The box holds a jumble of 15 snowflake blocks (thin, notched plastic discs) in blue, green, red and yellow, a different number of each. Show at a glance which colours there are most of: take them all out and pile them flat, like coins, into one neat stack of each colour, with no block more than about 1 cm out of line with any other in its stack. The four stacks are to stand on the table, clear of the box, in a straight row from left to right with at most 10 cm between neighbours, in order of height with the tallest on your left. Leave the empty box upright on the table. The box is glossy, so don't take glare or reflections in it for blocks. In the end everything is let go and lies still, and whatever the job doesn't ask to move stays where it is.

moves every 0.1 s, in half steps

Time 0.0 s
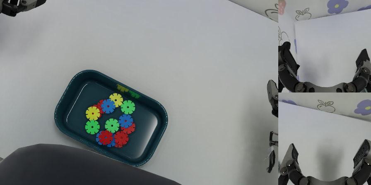C580 R578706292517558579598498480121e545702175 L441700346548557566580502440121e412698234

R473506497494490500460
R448510494488480502460
R412514493482468503460
R388518491477458500460
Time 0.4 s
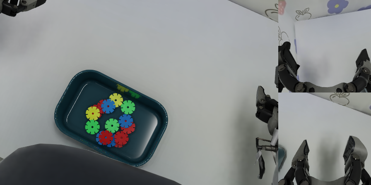C580 R568709291506566575600499493077e546702175 L441700346548557566580502440121e412698234

R371520491473452497460
R371520491473452495475e548492537
R367520493474450495491e554488548
R372524489474450488500
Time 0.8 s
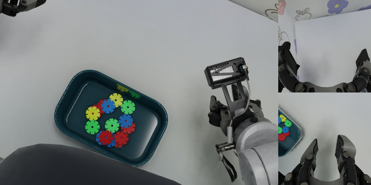C580 R536714288481581556595500532038e556699185 L441700346548557566580502440121e412698234

R368524490474450486500
R376526489474448482500e621420623
R386526492478450476500
R385524494480450475500
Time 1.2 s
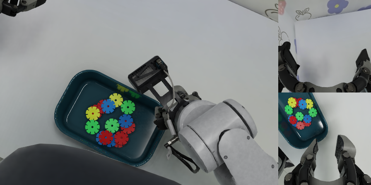C580 R508721284474592530577501563038e572687208 L441700346548557566580502440121e412698234

R378522495481452477500e484420651
R382518498485454478500
R397514500490460480500
R409510498492466484500e433448587
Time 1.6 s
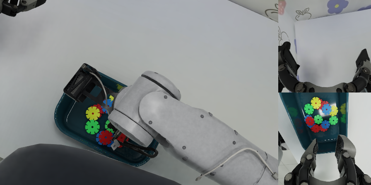C580 R486725282481597512555501583037e564675232 L441700346548557566580502440121e412698234

R434508499493476488500e446454565
R451504501498482490500
R475502501500492496500
R489500500
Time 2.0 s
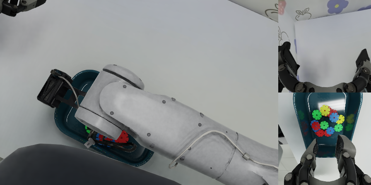C580 R478726282485599508547500588037e557670240 L441700346548557566580502440121e412698234

Re500490506
Re500490506
hold
hold
